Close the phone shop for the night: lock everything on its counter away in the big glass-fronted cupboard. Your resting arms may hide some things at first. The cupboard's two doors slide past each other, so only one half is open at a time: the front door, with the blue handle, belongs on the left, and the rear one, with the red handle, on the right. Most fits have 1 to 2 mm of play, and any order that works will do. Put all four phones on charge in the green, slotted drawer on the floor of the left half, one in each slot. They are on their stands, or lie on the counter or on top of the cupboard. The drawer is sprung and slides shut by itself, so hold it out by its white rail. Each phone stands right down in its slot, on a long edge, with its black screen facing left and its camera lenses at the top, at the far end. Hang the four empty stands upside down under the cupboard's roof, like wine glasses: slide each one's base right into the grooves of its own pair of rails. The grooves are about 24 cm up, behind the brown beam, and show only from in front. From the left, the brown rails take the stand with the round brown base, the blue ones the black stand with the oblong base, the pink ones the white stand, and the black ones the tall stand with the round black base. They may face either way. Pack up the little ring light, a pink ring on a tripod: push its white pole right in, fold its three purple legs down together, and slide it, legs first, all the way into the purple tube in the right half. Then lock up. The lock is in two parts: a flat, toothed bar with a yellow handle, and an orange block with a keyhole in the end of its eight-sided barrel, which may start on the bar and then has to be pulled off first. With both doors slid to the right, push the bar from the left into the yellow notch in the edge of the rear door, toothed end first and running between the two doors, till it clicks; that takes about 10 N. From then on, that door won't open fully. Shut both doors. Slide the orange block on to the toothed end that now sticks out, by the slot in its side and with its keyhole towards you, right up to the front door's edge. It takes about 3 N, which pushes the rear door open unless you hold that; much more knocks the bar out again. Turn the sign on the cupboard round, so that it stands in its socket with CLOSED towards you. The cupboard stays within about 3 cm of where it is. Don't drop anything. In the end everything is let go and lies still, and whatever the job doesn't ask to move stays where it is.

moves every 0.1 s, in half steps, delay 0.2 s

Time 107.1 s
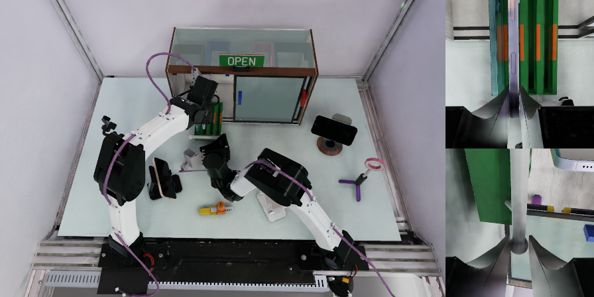C559 R493724399486516598498401516019 L476706408503573569600500496009

R506500494 L498494501
R507500496 L498494501
R507500496 L498494501
R507500496 L498494501
R505500496 L498494501
R507500496 L500494500
R507500496 L500494500
R505500496 L500494500
R506500498 L500494500
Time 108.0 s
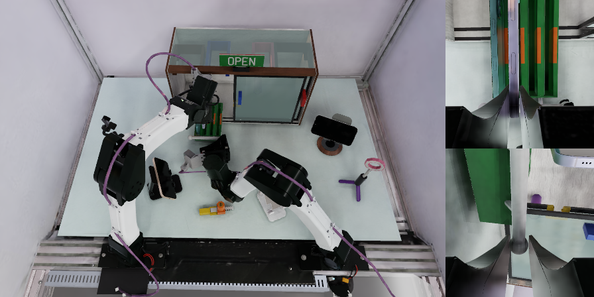C559 R493724398485516598498401516019 L476706408503573569600500496009

R506500498 L500496500
R506500498 L500496500
R506500498 L500496500
R506500498 L500496500
R506500498 L500502500
R506498498 L501510497504500499491
R506500498 L501510497
R506500498 L501514496
R506500498 L501510497
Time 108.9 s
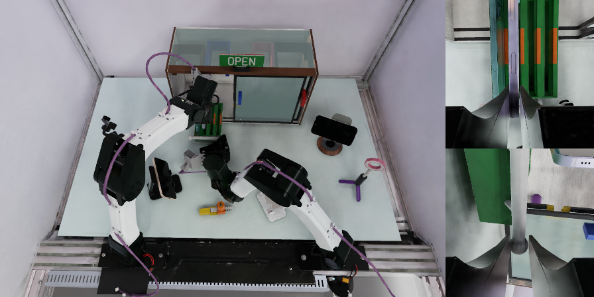C559 R493724398485516598498401516019 L476707408503572569600500496009

R506500498 L502506499
R506500498 L502508499
R506500498 L501512497
R506500498 L503510497
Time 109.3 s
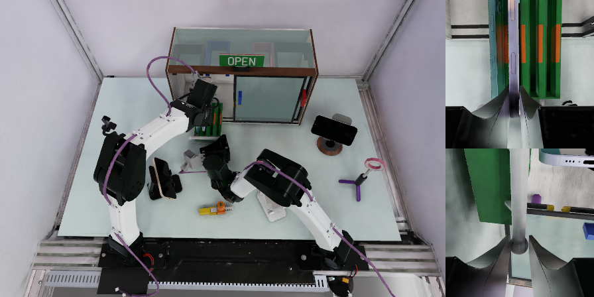C559 R493724398485516598498401516019 L476710408503573569600500496009

R506500498 L504504499
R506500498 L504500499
R506500498 L504496501
R506500498 L504498499
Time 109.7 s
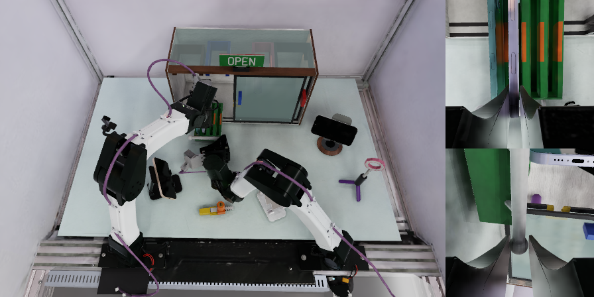C559 R493724398485516598498401516019 L475711408503573569600500496009

R506500498
R506500498
R506500498
R506500498 L500494500
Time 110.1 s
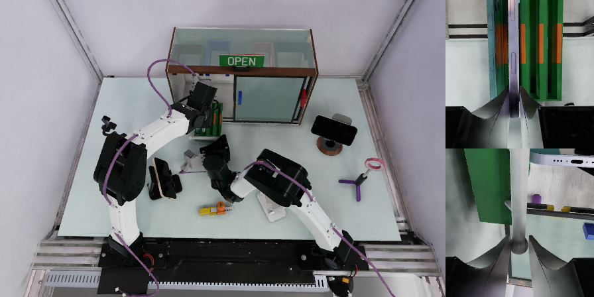C559 R493724398485516598498401516019 L476712408503572569600500496009

R506500498 L498492501
R506500498 L498492501
R506500498 L498496501
R506500498
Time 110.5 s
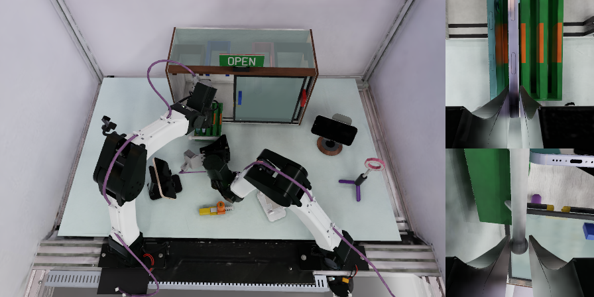C559 R493724398485516598498401516019 L476711408503572570600500496009

R506500498 L498504501
R506500498 L498504501
R506500498 L498504501
R506500498 L498504501
R506500498 L498504501
R506500498 L498504501
R506500498
R506500498
